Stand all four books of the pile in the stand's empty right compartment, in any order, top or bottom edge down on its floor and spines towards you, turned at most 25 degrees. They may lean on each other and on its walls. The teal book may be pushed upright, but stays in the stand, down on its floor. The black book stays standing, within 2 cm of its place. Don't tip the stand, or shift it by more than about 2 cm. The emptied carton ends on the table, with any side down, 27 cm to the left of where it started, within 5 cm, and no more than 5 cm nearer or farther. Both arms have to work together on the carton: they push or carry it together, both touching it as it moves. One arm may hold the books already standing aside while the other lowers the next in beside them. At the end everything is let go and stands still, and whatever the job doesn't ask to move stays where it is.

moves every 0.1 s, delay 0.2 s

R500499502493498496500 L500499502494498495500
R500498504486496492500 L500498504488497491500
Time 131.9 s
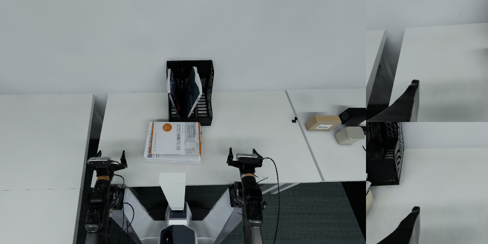C560 R570709333509533594600497492100 L420708329493530595600505505099

R501500517482494489500 L501499518484495488500
R503503530482493487500 L501501531484494486500
R503503530487494490500 L500500531489494489500
R495500524493495499500 L498500525492491488500
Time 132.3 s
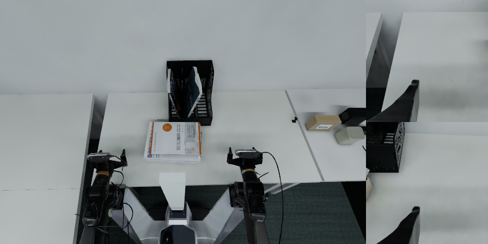C560 R571712336508551586599488498100 L420710333494548588600497508099

R487502517494495506500 L496505518491489487500
R482505513493496512500 L496509514488486485500
R479505512493496514500 L497510512487486485500
R478505512493496515500 L498511510487485486500
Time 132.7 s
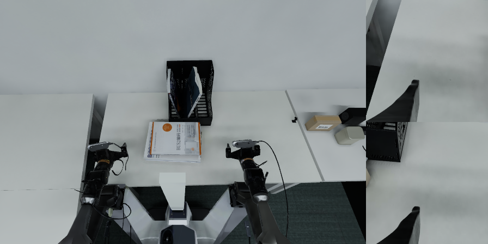C560 R568714342502560580600491504100 L419712339493560580597485519099

R478505512493495515500 L499515508485486486500
R478506511493495515500 L501516507485486486500
R478507509492495515500 L503515506485487486500
R477507507491496516500 L505515506485487485495
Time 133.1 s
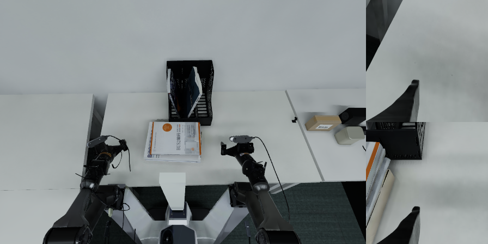C560 R560715344488566574599509508100 L418717342491573568590476537099

R477507506491496516500 L507515505485487485495
R477507506491496515500 L509514505485486485500
R477507506491496515500 L509514504485486485500
R478507505491496516500 L511513504484486484500
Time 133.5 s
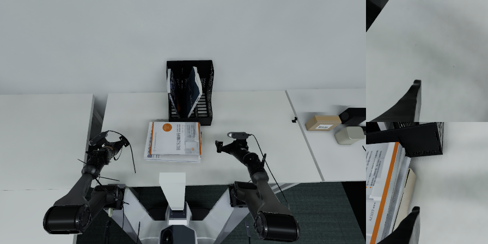C560 R553718346474570567596526510100 L420722344495584554579470553095

R477507504491495516500 L512513504484486484500
R477506504491495516500 L514512504484486485500
R477505505492495516500 L514511504484487485500
R478504504492496516500 L516510504484486485495
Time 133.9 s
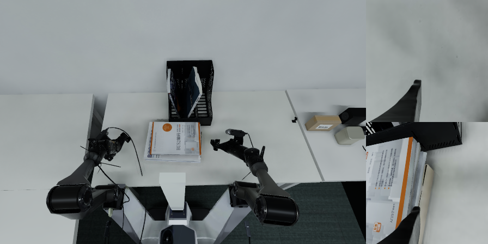C560 R546720347461571558590542509100 L424727345503592538565469569095

R479504504492496517500 L517509505484486484495
R480503504491496517500 L518508506484486485500
R480502504492495517500 L519508506484486485500
R481502504492495517500 L520507507484486485500
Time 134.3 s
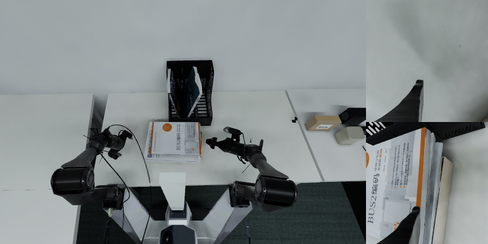C560 R540723348447569549581558506100 L428730347513596523550473583091

R481502504492495517500 L521506507484486484500
R483501504492496517500 L521504509484486484500
R484501504492496517500 L522503510484486484500
R486500504493496516500 L521501510484487485495
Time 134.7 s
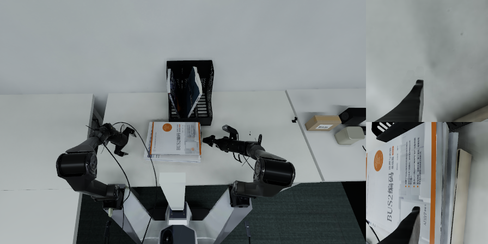C560 R535724349434564539570571502100 L434733350526596510533481593091

R488500504494496515500 L519500509486488487495
R490499504495497513500 L516500508488490489500
R493498503497498509500 L511499505492493492500
R495497502498498507500 L509499504493495493500
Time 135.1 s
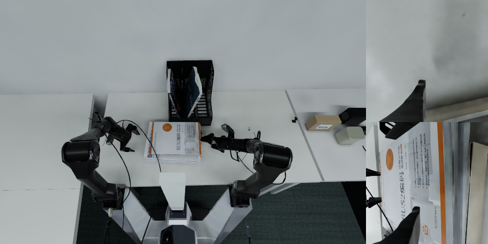C560 R531725349424557531559581497100 L440734354538593501519492598087

R495498502498498507500 L509498505494495494500
R495498502498498508500 L509498505493495494500
R495498502498498508500 L509498505493494494500
R495498502498498508500 L510498505493495493500
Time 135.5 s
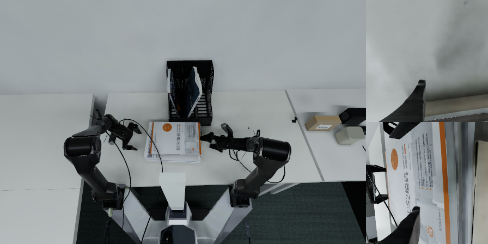C560 R530726350421553529554584494100 L442734356543590497514496599087

R496498502498498507500 L509498505494495494500
R497497502499499505500 L506498503495497495500
R498497501500499504500 L504498501497498497500
R498497500501499503500 L503498500498499498500
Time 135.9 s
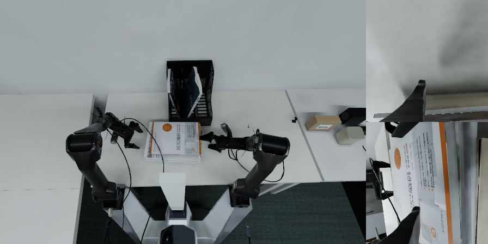C560 R529726350418550526550586493100 L444735357547588495509501600087

R498497501501499503500 L502498499498499498500
R499497501 L502498499498499498500
R499497501 L502498499
R499497501 L503498499
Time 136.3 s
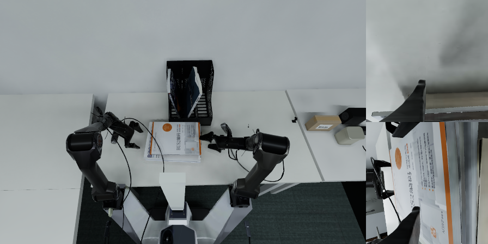C560 R529726350417550526550586493100 L444735357548588494509501600087

R498496501 L503498500
R498496500 L502498500
R499497500 L502498500
R499498500 L501498500
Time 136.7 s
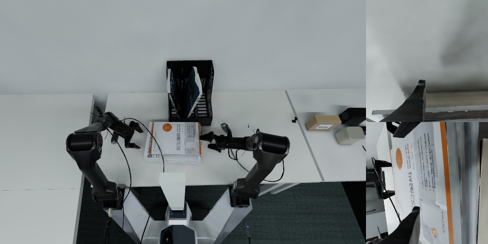C560 R529726350417549526549587493100 L444734357548587494509502600087

R499498500 L501498500
R499498500 L501498500
R499498500
R499498500
R499498500
R499498500
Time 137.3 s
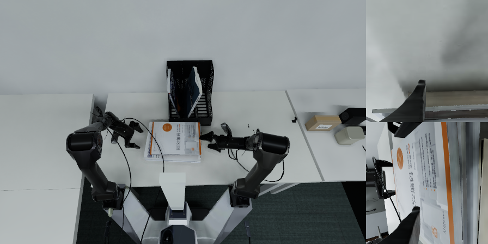C560 R529725351417549526549587493100 L444734357549587494509502600087

hold
hold
hold
hold
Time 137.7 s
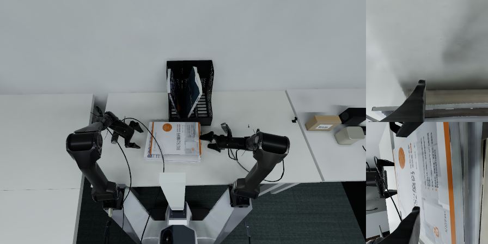C560 R529725350416548526548587494100 L444734357549587493508503600087

hold
R492503502 L510503500
R485505503 L520505500
R479507504 L527507500
R478509504 L530508500
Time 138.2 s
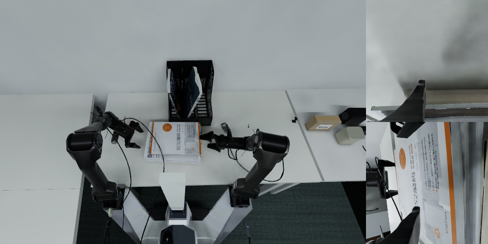C560 R527725351416547526547588494100 L446734357550586493508503600087

R485508503 L528506497500500500500
R493507501 L527503493499500499500
R499505500 L525501492499501499500
R500505499 L528500489498502498500
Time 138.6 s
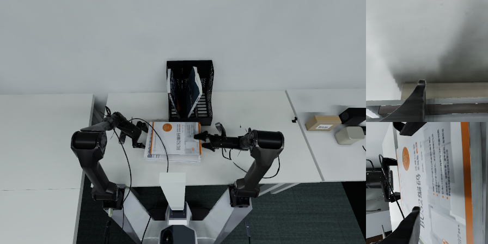C560 R521726352415546526546589494100 L455735358550587493508503600087

R500505499 L530499489498503498500
R500504499 L531499488498503497500
R500504498 L530499488498503497500
R500504498 L528499489498503498500
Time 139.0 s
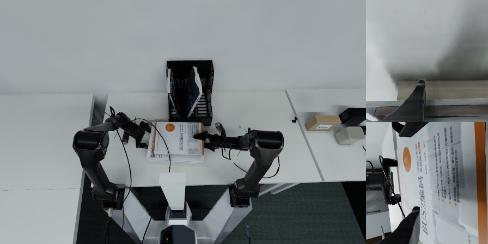C560 R521726352415546527546588494100 L459736357549587494507503600087

R500504498 L524499490498502498500
R500504498 L516500492
R500504499 L510500495500502499500
R500503499 L506501497500501500500
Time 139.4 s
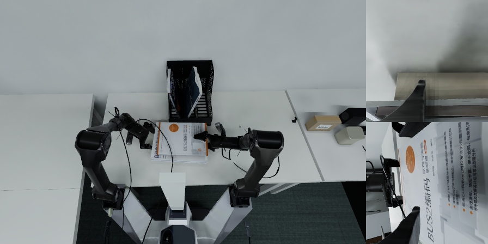C560 R521727352416546527547588494100 L463736357550587493507504600087

R500502499 L504502498
R500502499 L503502499501501501500
R500502499 L503502499
R500502499 L504502499
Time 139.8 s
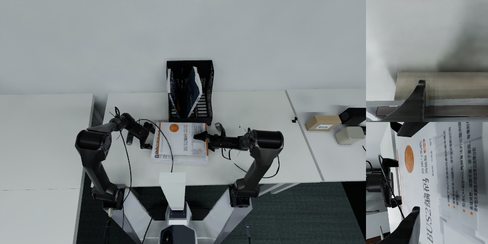C560 R521727352416547526547588494100 L463736357550587493507504600087

L504502498
R500502499 L504501498
L504501499
L504502499
L504502499
L504502498
L504502499
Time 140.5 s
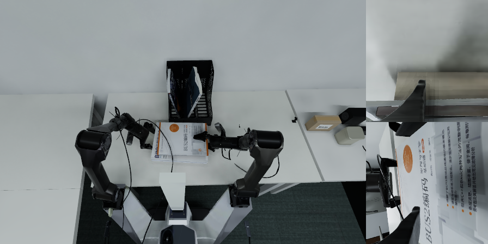C560 R521727352416548526548588494100 L463736357550587493507504600087

L504501499
L504501498
L504502498
L504502498
R502487498500501501500 L504501499
R504474497500502502500 L503502499
R501469497501503502500 L504502498
R499471498502502502500 L504501498
R495471501503502504500 L503502499
R491468503504502506500 L503501499
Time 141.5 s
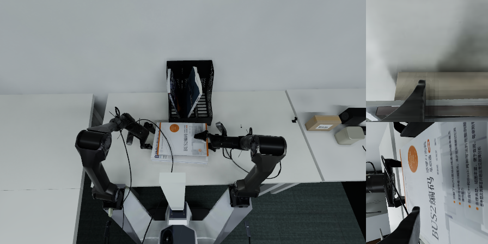C560 R522723351418550528549587490100 L463736356549587493507504600087

R489469503505502506494 L502501499
R487468503505501508494 L502501499
R485468504505501509484 L503501499
R483466504505501511487 L503501499
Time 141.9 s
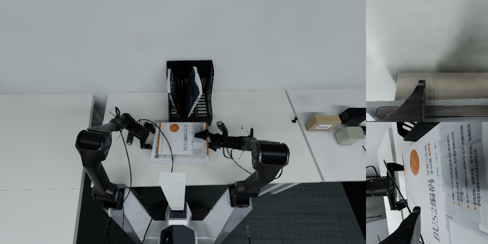C560 R523721351420552532551585490097 L463736356549587493508504600087

R483464503506500512482 L503501499
R483462501506499513487 L504501499
R482460500506499514481 L505500498
R481459499506499514486 L506500498
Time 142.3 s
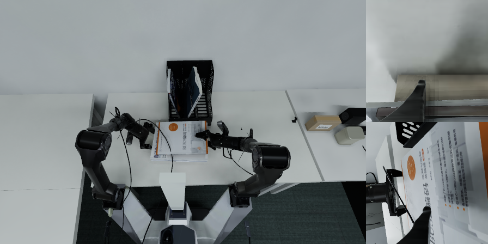C560 R523720352423552536552585488075 L462736357548587494507503600087

R479458499506497513478 L506499497
R477457499505496512484 L507499496
R476456499505495511475 L507499496
R475455499505494510482 L509498496
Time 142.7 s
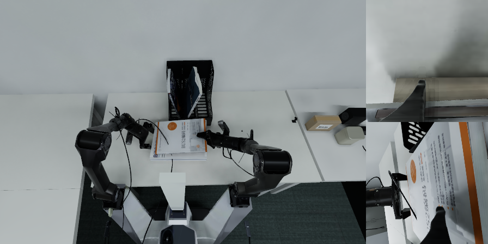C560 R523716353424551540550585487049 L462737357547588495507502600087

R474456498505494510460 L510497495
R476461497503494508460 L511497494499501497500
R481470496502494506461 L512496494498501497500
R485477496502494506462 L513496493498501497500
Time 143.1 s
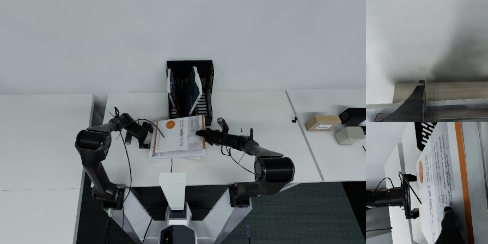C560 R520710354423549541549586489040 L460738358546589496507502600087

R487482496503494506462 L513495493498501497500
R489485496503494505490 L513495494498501497500
R491487496503494504490 L513495493498501497500
R492489496503494504490 L513495494498501497500
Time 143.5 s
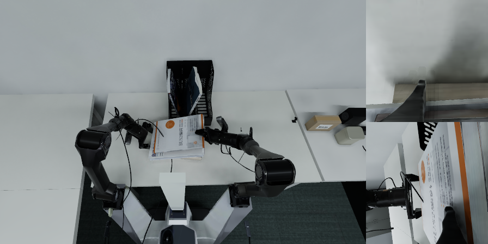C560 R520709354423550541550586489039 L460738358546589495506502600087

R491488496503494504490 L513495494498501497500
R491488496503495504490 L513495494499501497500
R491487496503495504490 L513495494499501497500
R491488496503495504490 L513495494499502497500
R491488496503495504490 L513495494498502497500
R491488496503494504490 L513495494498501497500
R491488496503494504490 L513495494499501497500
R491487496503495504490 L513495494499501497500
R491487496503495504490 L513495494499502497500
R491487496503495504490 L513495494499502497500
R491488496503495504490 L513495494499502497500
R491487496503495504490 L513495494499502497500
R490487496503495504490 L513495494499502497500
R491487496503495504490 L512495494499502497500
R493489497503496503490 L512495494499502497500
R495490499502497502490 L512495494499502497500
R497492501502498502490 L512495494499502497500
R498493503502499501490 L512495494499502497500
R499493503 L512495494499502497500
R498493503 L512495494499502497500
R498493503 L512495494499501497500
R498493503 L512495494499502497500
R498493503 L512495494499502497500
R498493503 L512495494499502497500
R498493502 L512495494499502497500
R498494502 L511495494499502497500
R498494502 L511495494499502497500
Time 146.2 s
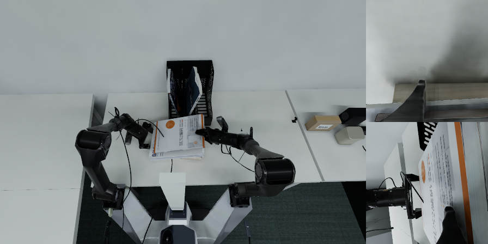C560 R520709354423550540550586489039 L461738358546588496506502600087

R498494502 L511495494499502497500
R498494502 L511495494499502497500
R498494501 L511495494499502497500
R498494501 L511495494499502497500
R498495501 L511495494499502497500
R498495501 L511495494499502497500
R498495501 L511495494499502497500
R498495501 L511495494499502497500
R498495501 L511495494499502497500
R498495501 L511495494499502497500
R498495501 L511495494498502497500
R499496501 L511495494498502497500
R499496501 L511495494499502497500
R498496501 L511495494499502497500
R498496501 L511495494499502497500
R498496501 L511495494499502497500
R498496501 L511495494499502497500
R498496501 L511495494499502497500
R499496501 L511495494499502497500
R499496500 L511495494499502497500
R499497500 L511495494499502497500
R499497500 L511495494499502497500
R499497500 L511495494499502497500
R499497500 L511495494499502497500
R499497500 L511495494499502498500
R498497500 L511495494499502498500
R499497500 L511495494499502497500
R499498499 L510495494499502497500
R499498499 L510495494499503498500
R499498499 L510495494499503498500
R499498499 L511495494499502497500
R498498499 L511495494499503497500
R498498499 L510495494499503498500
R499498499 L510495494499502498500
R494484498501497502490 L509494494499502498500
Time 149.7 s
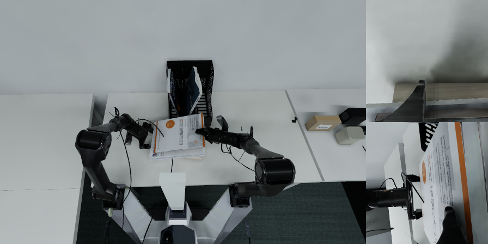C560 R520709355423549541550586490039 L461738358547588496505502600087

R489469497501495503490 L507493495499503498500
R485459496500493504490 L506492495499503498500
R485452495501493503490 L503490495499503498495
R488450494500495501465 L500489497500503498495
R492459494499498501466 L499490499501502498500
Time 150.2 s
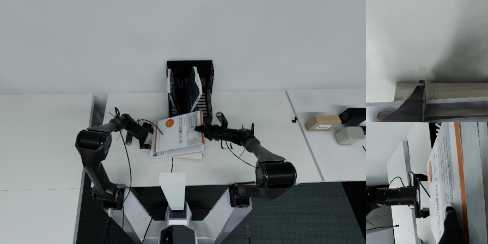C560 R517700356421549537550586493035 L462737357548588494505504600085

R497457496499501500467 L495491501
R499450499500502500467 L491492503
R501441501501503500490 L491494504502501501500
R502434503502504501490 L492496504503501501500
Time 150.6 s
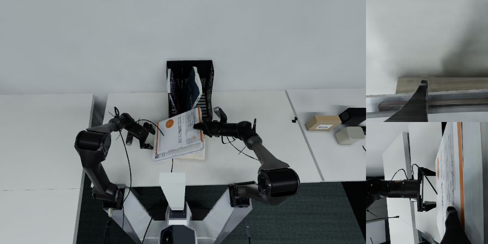C560 R517694354424556532558581496035 L463735355550586492507505600083

R502431503503504502490 L492498504503501502500
R501429504503505503490 L491499503502501502500
R501432497503503501490 L491499503502501502500
R502436491503501499490 L491499503502501502500
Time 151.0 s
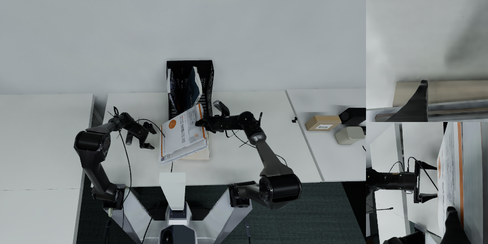C560 R519684352429565527567574498035 L463734356551586492507505600083

R504443492506504500490 L491499503502501502500
R505449495510507501490 L491499504503501502500
R505451499513510503490 L493499503502501502500
R505451496514509503490 L495499503
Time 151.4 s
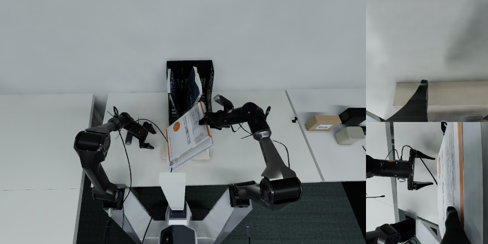C560 R523676349437574524577564503035 L462734356550586492507505600083

R505452495515508503490 L495500502
R505453494515507502490 L495500502
R506453494516507502490 L495500501
R507453494517507501490 L495500501
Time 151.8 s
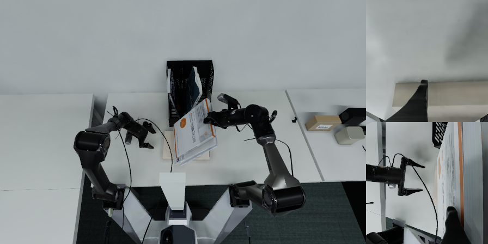C560 R528672348445577533582556506035 L462734356550586492507504600083

R508454495517506501490 L495500501
R509454496518505501490 L495500501
R509454497518505501490 L495500501
R510454496518504500490 L495500501
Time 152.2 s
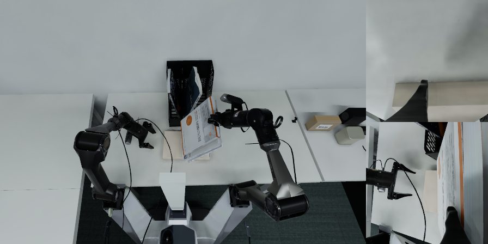C560 R532668347453578542588547510035 L462734356550586492508504600083

R514450497521504497490 L497500501
R519448497524504494490 L498500501
R523448498525503490490
R526450499525502489490
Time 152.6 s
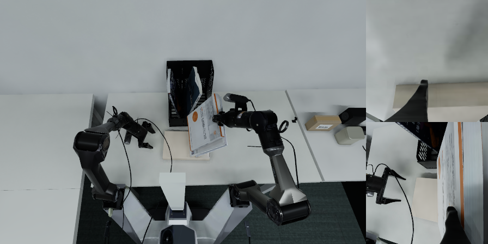C560 R537663347461577551592536515035 L461734356549587493508504600083

R519455499520502493490
R517457499519501494490
R516458499518501494490
R516459498518501494490
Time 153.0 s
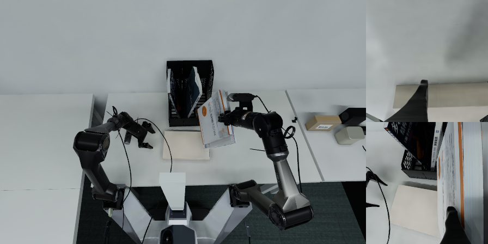C560 R543659349472575560596520520035 L461734356549587493508504600083

R514461497517501496490
R514462497516501497490
R513461497516501497490
R513461497516502497490
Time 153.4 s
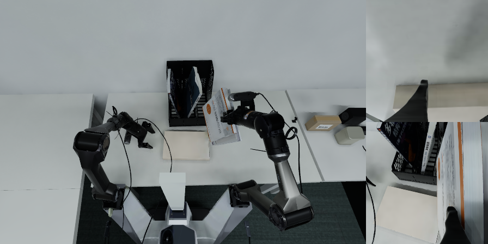C560 R546658349476574563596510524035 L461734356549587493508504600083

R514460498516502497490
R515461498516502496490
R514461498515501496490
R512462497514502498490
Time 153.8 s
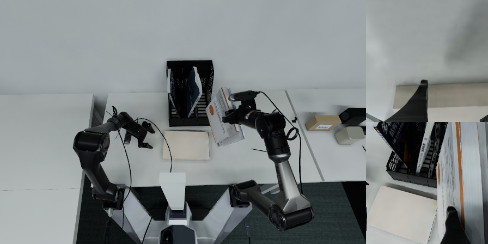C560 R548657350479573565596504527035 L461734356549587493508504600083

R511464496513503500490
R509467495512504501490
R508469495511504502490
R509469495511504502490
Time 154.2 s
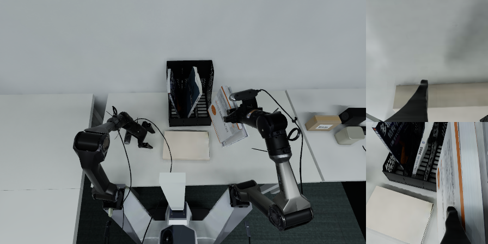C560 R549655351480572567596500528035 L461734356549587493508504600083

R508469495511503502490
R507469495511503502490
R507469495511503502490
R507469495511503502490
R507469495511503502490
R507469495511503502490
R507469495511503502490
R507469495511503502490
R506473495510503502490
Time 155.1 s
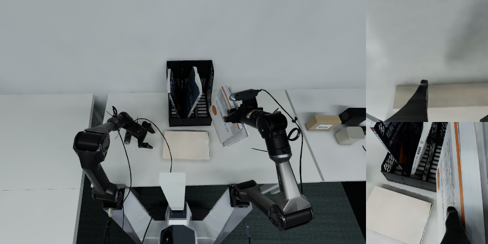C560 R550654351481571567596500528035 L461734356549587493508504600083

R505480496508502502490
R503490499504501501490
R501496502
R501497502
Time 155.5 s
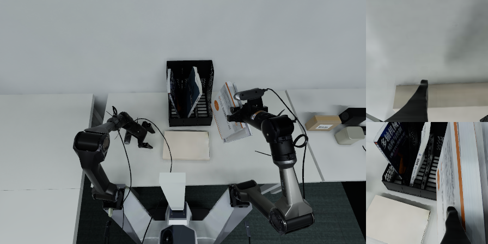C560 R551648349481566573597499525035 L461734356549587493508504600083

R500497502
R500497502
R499497502
R499497502
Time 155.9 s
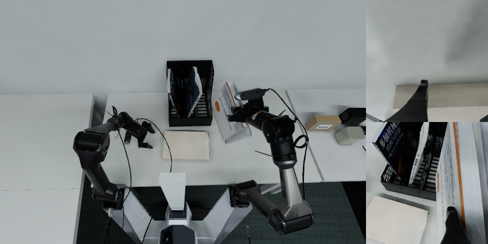C560 R552648349482566573597499525035 L461734356549587493508504600083

R499497502
R499497502
R499497502
R499498502
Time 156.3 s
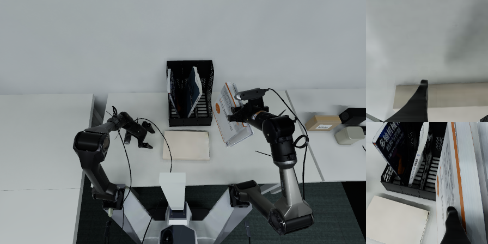C560 R552648349482566573597499525035 L461734356549587493508504600083

R499498502
R499499502
R499499502
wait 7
R492489512507501502490
R484478522513502505490
R484489523505505503490
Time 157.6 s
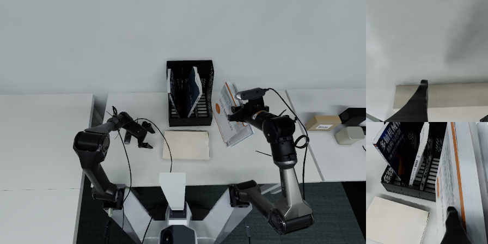C560 R551648349481565573597499526034 L461734356549587493508504600083

R487500522498507500490
R485497532499507499490
R484495537501507498490
R490495531501506498490
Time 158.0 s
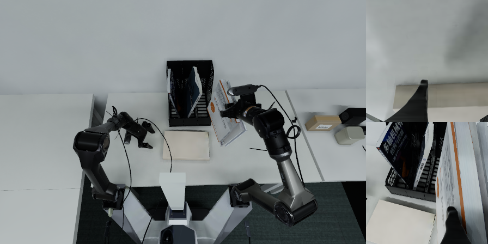C560 R544648355483568571598501522034 L461734356549587493508504600083

R492494532502507498490
R493492536503507498490
R496492533503507498490
R497491536504507498490
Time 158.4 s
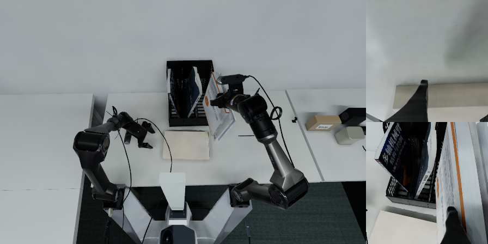C560 R538648366487570570598501517034 L461734356549587493508504600083

R498490538505507498490
R500489534505507498490
R502488535506507498490
R504485538507507499490
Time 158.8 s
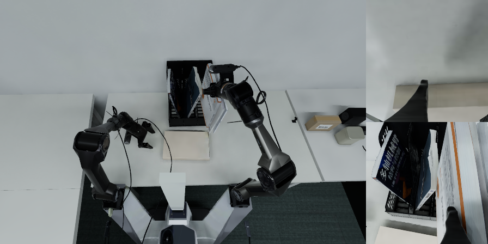C560 R533649378490570571599501513034 L461734356549587493508504600083

R506485531507507499490
R508483531508507499490
R508482532509507498490
R508480530509506499490
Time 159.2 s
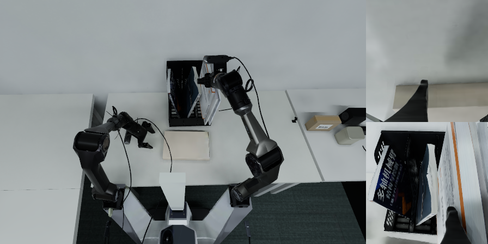C560 R530649390493569572600501508034 L461734356549587493508504600083

R509479526509505499490
R511480517508504499490
R512479511508504498490
R513483505507503498490
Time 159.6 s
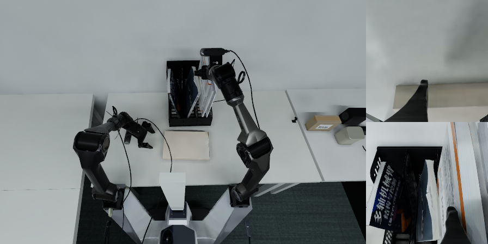C560 R528649400495567574600502505034 L461734356549587493508504600083

R513485502505503498490
R513492504503503498490
R512499507502502498490
R511509512499502498490
